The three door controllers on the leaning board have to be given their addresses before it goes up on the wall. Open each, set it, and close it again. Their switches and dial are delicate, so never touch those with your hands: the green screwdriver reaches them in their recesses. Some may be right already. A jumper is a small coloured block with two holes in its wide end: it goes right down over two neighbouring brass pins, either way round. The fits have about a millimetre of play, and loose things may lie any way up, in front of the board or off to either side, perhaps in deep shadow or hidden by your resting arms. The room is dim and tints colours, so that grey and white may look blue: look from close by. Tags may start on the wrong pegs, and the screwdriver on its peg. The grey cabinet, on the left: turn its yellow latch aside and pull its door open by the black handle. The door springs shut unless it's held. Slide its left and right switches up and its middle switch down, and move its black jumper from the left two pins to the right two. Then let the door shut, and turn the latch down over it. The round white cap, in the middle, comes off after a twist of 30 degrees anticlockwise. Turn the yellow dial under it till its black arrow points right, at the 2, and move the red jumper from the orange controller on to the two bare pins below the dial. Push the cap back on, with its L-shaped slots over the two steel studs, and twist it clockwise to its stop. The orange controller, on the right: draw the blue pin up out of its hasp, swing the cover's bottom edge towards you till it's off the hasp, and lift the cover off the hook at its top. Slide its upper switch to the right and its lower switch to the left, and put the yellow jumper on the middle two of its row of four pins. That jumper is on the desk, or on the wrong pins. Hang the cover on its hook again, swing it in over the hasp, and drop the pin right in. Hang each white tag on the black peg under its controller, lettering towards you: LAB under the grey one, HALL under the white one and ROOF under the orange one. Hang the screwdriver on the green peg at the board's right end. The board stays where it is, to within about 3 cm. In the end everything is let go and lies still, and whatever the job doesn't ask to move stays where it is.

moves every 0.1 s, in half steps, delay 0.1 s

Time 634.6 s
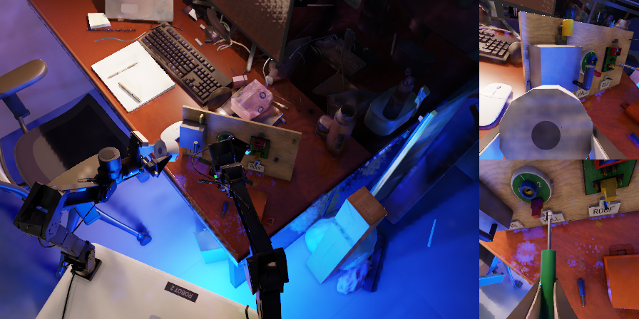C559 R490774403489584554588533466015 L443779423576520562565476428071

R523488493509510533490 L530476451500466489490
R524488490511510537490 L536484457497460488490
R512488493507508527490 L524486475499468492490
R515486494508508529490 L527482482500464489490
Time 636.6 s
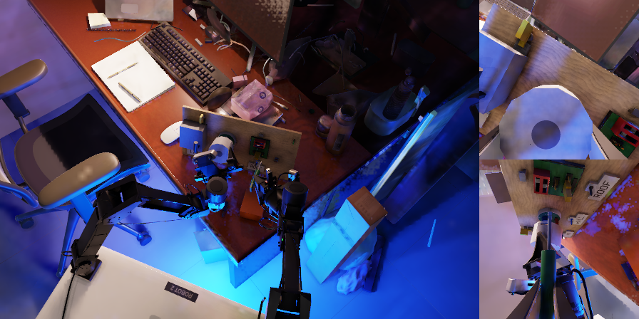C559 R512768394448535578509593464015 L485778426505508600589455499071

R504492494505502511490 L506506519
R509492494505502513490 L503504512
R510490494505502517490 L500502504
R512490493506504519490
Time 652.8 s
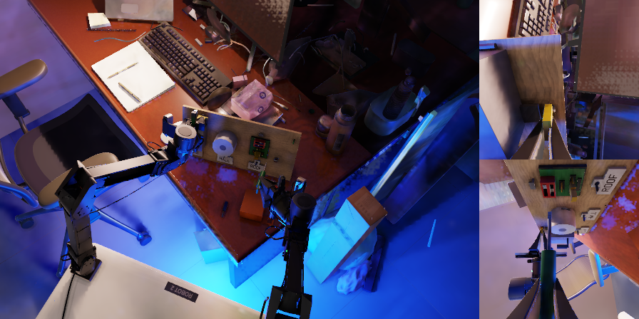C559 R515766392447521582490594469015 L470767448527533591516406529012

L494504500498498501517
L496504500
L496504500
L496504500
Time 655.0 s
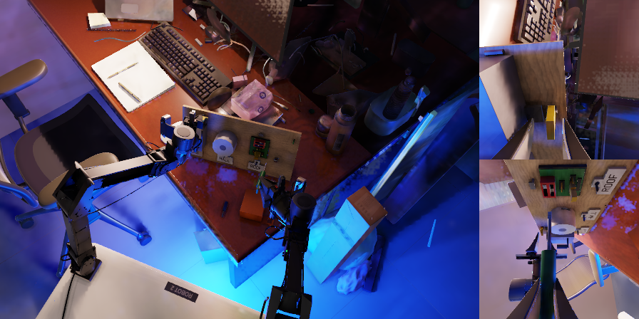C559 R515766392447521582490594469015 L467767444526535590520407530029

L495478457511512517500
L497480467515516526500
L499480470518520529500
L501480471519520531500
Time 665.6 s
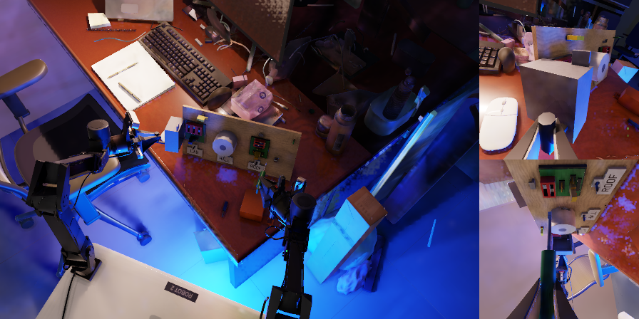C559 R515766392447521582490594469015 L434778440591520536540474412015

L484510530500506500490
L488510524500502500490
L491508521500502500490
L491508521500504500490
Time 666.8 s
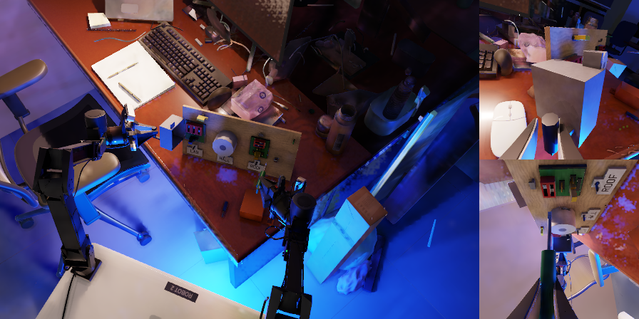C559 R515766392447521582490594469015 L432780446595517528531473409021

L496504506
L496506506
L496506506
L496504506
L496506506
L496506506
L496504506
L496506506
L496506506
L496506506
R470500501499502498490 L496506506
R441498503499504498490 L496506506
R424494503499506498490 L498504505
R457494505500508500490 L498504505
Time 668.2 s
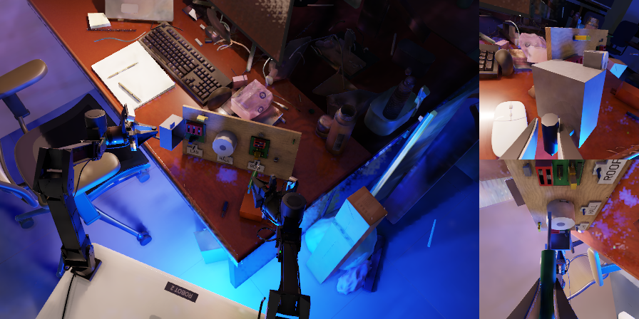C559 R506766392447523582491594468015 L431780446594517529532474409021

R460496512502508499490 L499504503
R447500517499508498490 L498504501
R427500521499506498490
R457498517500506500490
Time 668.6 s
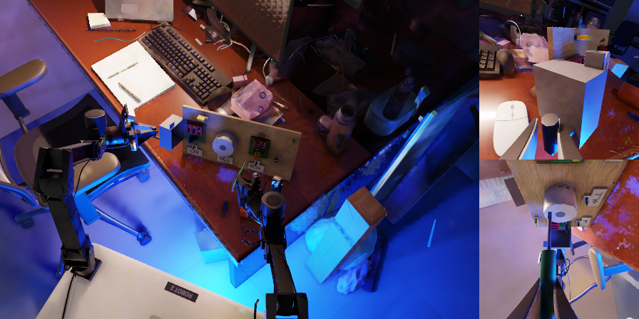C559 R495766394450524583492594468015 L431780446594517529533474409021

R462500522500508500490
R447500528502510499490
R429500531502508499490
R460498523502506499490
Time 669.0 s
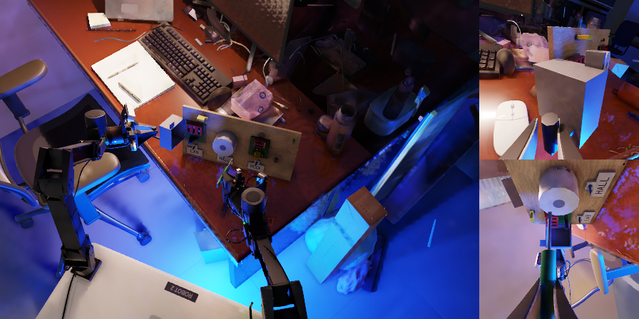C559 R484767398453525585492594468015 L431780446594518529533474409021

R463498526502508499490
R448500532500508500490
R432502534500508500490
R460500523
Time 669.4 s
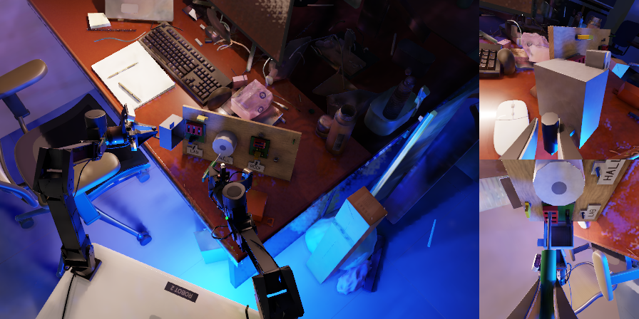C559 R474768403455525586492594468015 L431780446594518529533474409021

R464502528500508500490
R453502539500508500490
R438508543499506498490
R462508528
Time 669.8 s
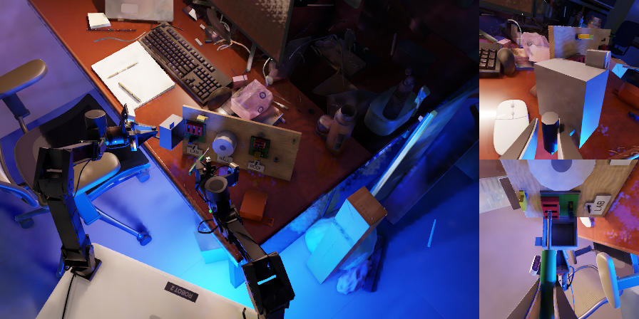C559 R464768410458525587491595469015 L431780446594518529533474409021

R473510528499506498490
R473508535500506500490
R467510535500506500490
R473510530
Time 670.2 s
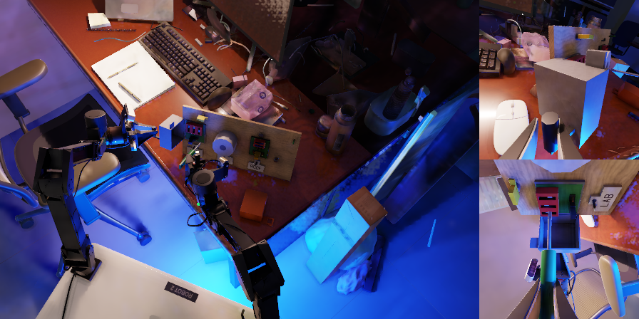C559 R459770415460525588491595469015 L431780446594518529533474409021

R483506522
R495506519
R501506519
R503508518
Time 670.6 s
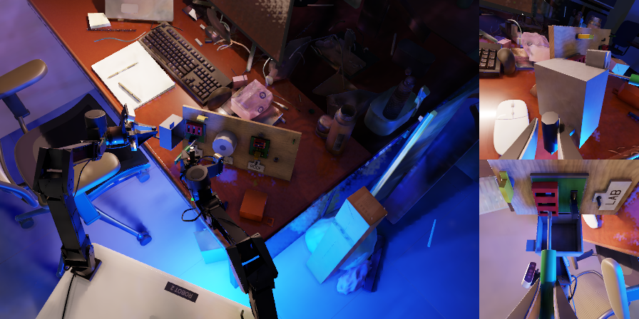C559 R457771419461525589491595469015 L431780446594518529533473409021

R505508517
R502506516
R502504516
R502504514
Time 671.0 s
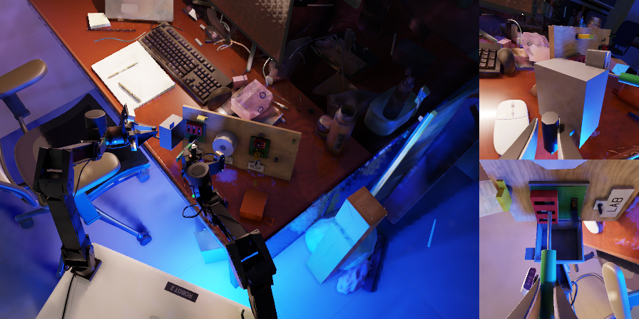C559 R457773422462525589491595469015 L431780446594518529533473409021

R501504508
R500504504
hold
hold
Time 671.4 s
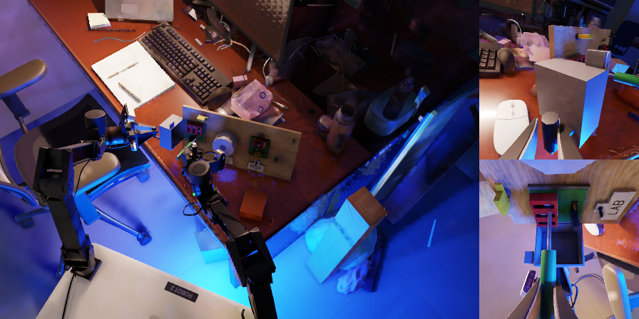C559 R458773423462526589491595469015 L431780446594518529533473409021

hold
hold
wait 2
R499500503500492500490
R496500506500484504490
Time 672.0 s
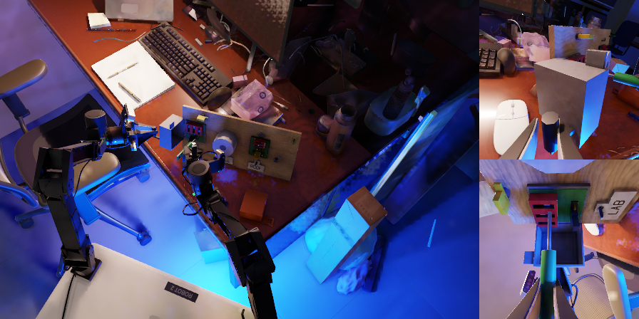C559 R457773424461526588491595469015 L431780446594518529533473409021

R495500509500480506490
R495500509503478507490
R495496504504486505490
R494492500503492503490
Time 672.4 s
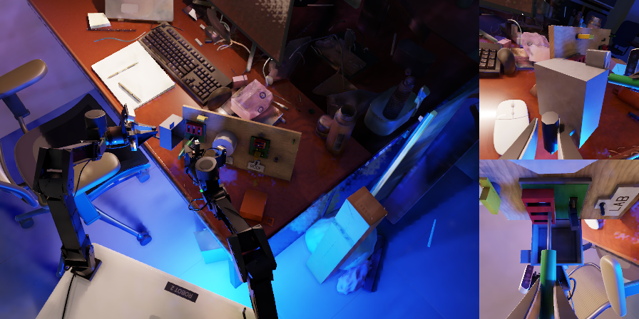C559 R457774425450524583491594467015 L431780446594518529533473409021

R496492500
R498494501
R500496500
R500496500
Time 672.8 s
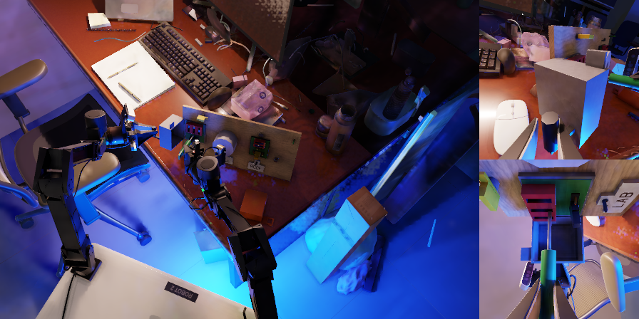C559 R457774425449524583491594468015 L431780446594518529533473409021

R500496500
R500496500
R500496500
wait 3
R502500504
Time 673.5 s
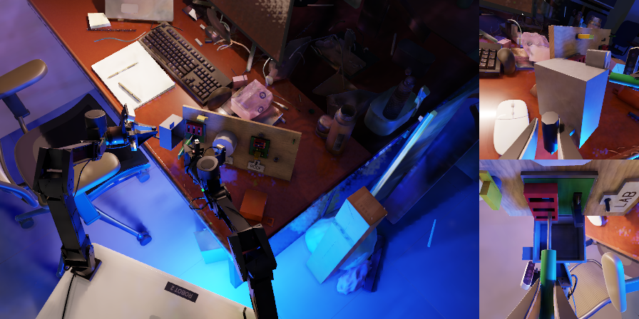C559 R457773425449523583491594468015 L431780446594518529533473410021

R500500506
R500500504
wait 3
R502502504
R502502506
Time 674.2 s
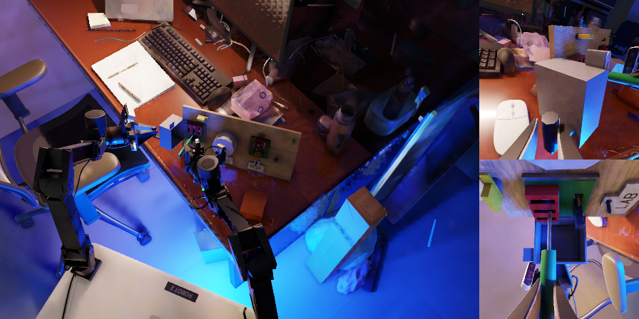C559 R457773426449523583491595469015 L431780446594518529533473410021

R502504506
R501504508
R500508504
R501510502
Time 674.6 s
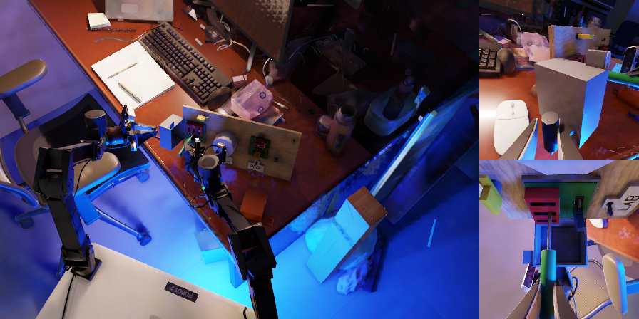C559 R457773427448523583491595469015 L431780446594518529533473410021

R503512501
R504512498
R503510501
R503506503
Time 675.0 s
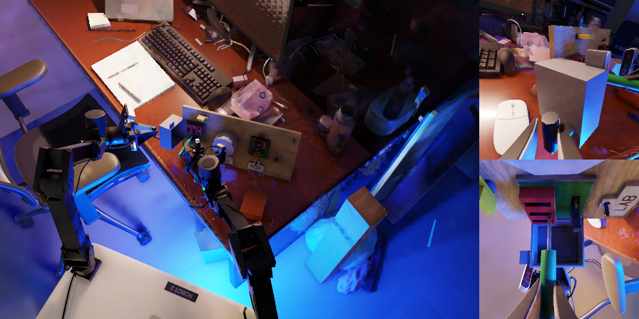C559 R457775427448522583491595469015 L431780446594518529533473410021

R504506505
R505506507
R505504507
R505500507
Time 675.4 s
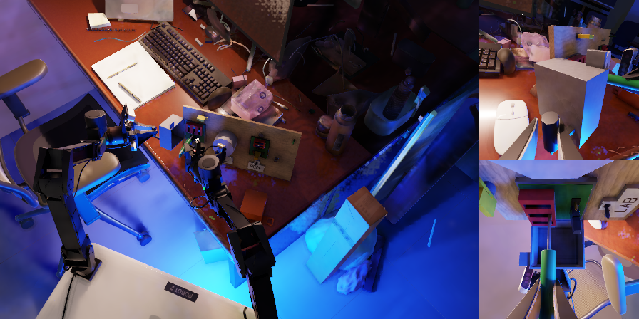C559 R457775427448522583491595469015 L431780446594518529533473410021

R504500505
R503502503
R504504500
R503504501
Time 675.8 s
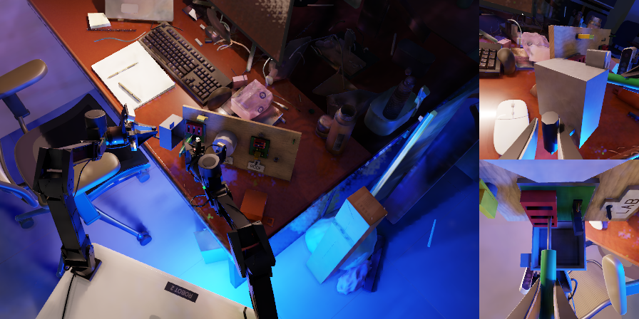C559 R457775428448523582491595469015 L431780446594518529533473410021

R503504501
R504504500
R503502501
R505504502
R503504501
R503502501
R503504501
R504504500
R504504500
R502502499
R499500498500500500490
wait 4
R499496492
R497492488
R498488484500502500490
R498488484
R499488481
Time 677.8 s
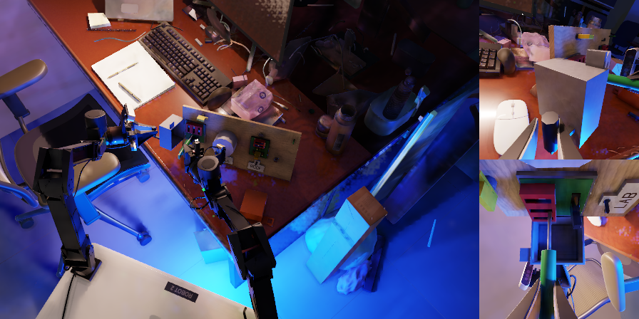C559 R456774425448522582492595469015 L431780446594518529533473410021

R496488480
R496488480
R498490484
R498490486
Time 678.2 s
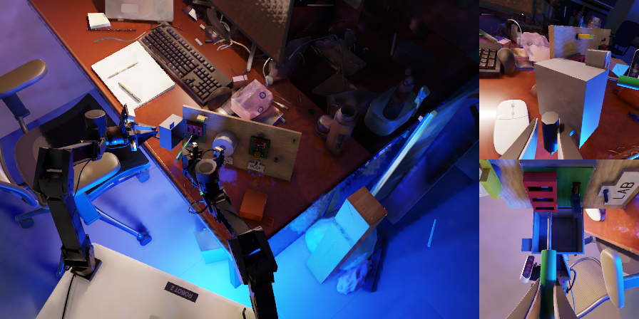C559 R455772421448523582492595469015 L431780446594518529533473410021

R498490486
R497490486
R497492488
R500494494
